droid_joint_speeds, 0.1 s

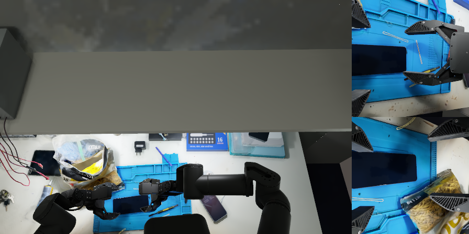R joints -61 -26 94 -109 -49 41 8, 291 155 50, -4 65 -76, 100 7 1, 93. L joints 38 61 15 -132 5 25 -62, 260 241 96, 6 -57 -82, -99 -12 1, 99. Camera 60 -8 1296, 45 0 -89, -1 -100 -1

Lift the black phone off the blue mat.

[-0.01, 0.01, 0.03, -0.04, 0.03, 0.00, 0.01, 0.13, 0.00, 0.00, 0.00, 0.00, 0.00, 0.00, 0.00, 0.07]
